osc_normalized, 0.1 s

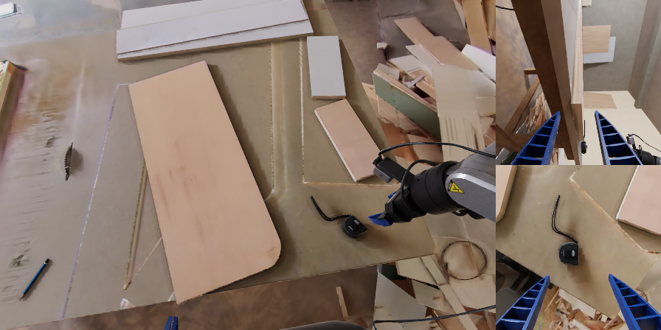R 340 -357 164, 20 19 -96, 54 -84 -5, 79. L 171 228 8, 97 -25 -2, 2 -1 100, 46. Camera 150 -27 882, 46 -2 -89, -15 -99 -6

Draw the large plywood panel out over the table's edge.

[0.000, 0.000, 0.000, 0.000, 0.000, 0.000, -0.56, 0.003, -0.003, -0.002, 0.000, 0.000, 0.000, 0.19]
